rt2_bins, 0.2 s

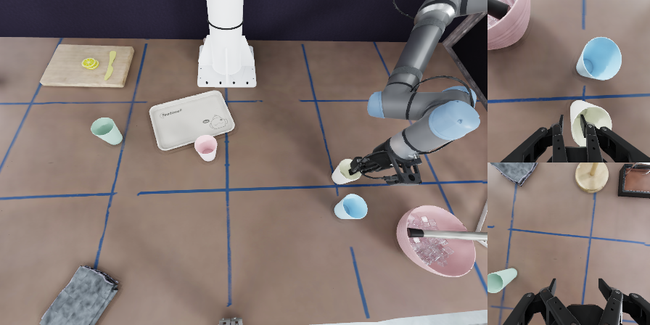R 477 -727 203, 1 -1 -100, 10 -99 1, 88. L 575 442 66, 0 -14 -99, -2 -99 14, 38. Camera 807 3 704, -40 7 -91, 6 100 5

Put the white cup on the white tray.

0 113 170 119 135 129 123 0 128 128 131 128 128 128 255
